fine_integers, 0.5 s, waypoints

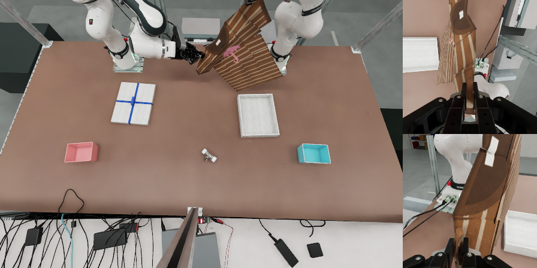R 181 20 295, -26 87 -42, 96 29 0, 15. L 228 187 606, -30 20 -93, -95 -12 29, 12. Camera 872 33 1034, -31 -1 -95, -2 100 0
18115,2049,29455,-12495,-16856,-8031,1502,22762,18749,60622,22343,-20505,-5698,1167

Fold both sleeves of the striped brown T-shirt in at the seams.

17992,1746,29664,-12464,-16816,-8047,45,22764,18752,60616,22348,-20495,-5702,0
